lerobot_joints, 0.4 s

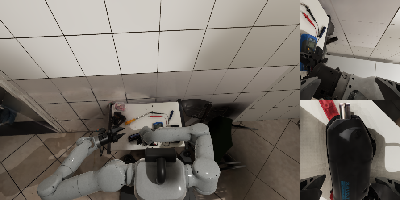R joints -33 -77 -9 -96 -64 -38 63, 319 95 36, 23 14 -96, -67 74 -5, 62. L joints 156 -17 -117 -107 -126 42 -36, 293 220 229, 45 -88 -17, 15 -11 98, 69. Camera -97 35 1384, 48 1 -88, 1 -100 -1
{"right_j1.pos": -33.1, "right_j2.pos": -77.1, "right_j3.pos": -8.9, "right_j4.pos": -95.8, "right_j5.pos": -63.8, "right_j6.pos": -37.9, "right_j7.pos": 63.5, "right_grip.pos": 79, "left_j1.pos": 156.5, "left_j2.pos": -17.4, "left_j3.pos": -117.1, "left_j4.pos": -107.4, "left_j5.pos": -125.5, "left_j6.pos": 41.7, "left_j7.pos": -36.0, "left_grip.pos": 87}

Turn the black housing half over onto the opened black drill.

{"right_j1.pos": -30.5, "right_j2.pos": -75.0, "right_j3.pos": -6.4, "right_j4.pos": -102.9, "right_j5.pos": -57.3, "right_j6.pos": -38.1, "right_j7.pos": 70.0, "right_grip.pos": 80, "left_j1.pos": 156.5, "left_j2.pos": -17.4, "left_j3.pos": -117.1, "left_j4.pos": -107.4, "left_j5.pos": -125.5, "left_j6.pos": 41.7, "left_j7.pos": -36.0, "left_grip.pos": 88}
